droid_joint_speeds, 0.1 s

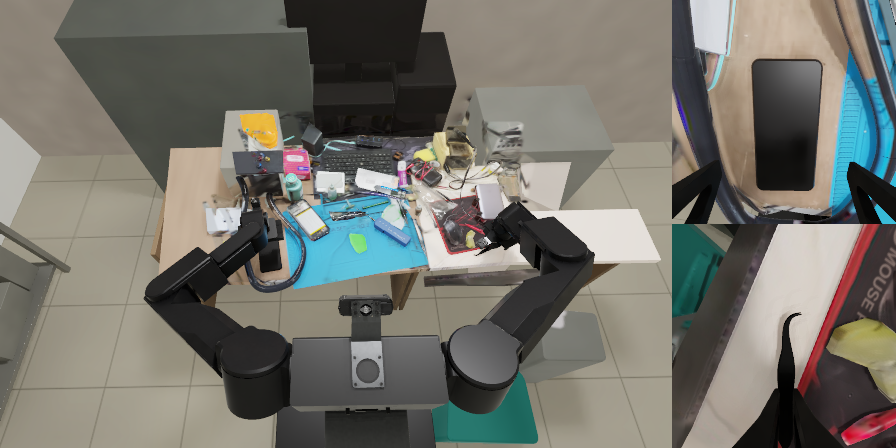R joints -71 48 105 -53 35 50 -46, 454 -459 19, -8 15 -98, 87 50 0, 9. L joints 50 -45 -67 94 69 54 -72, 468 287 87, 17 2 -99, 17 -99 0, 88. Camera -116 45 1207, 49 1 -87, -2 -100 -2

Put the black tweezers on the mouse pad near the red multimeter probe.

[-0.02, 0.00, 0.01, 0.02, 0.00, -0.04, -0.07, 1.00, 0.00, 0.00, 0.00, 0.00, 0.00, 0.00, 0.00, 0.12]
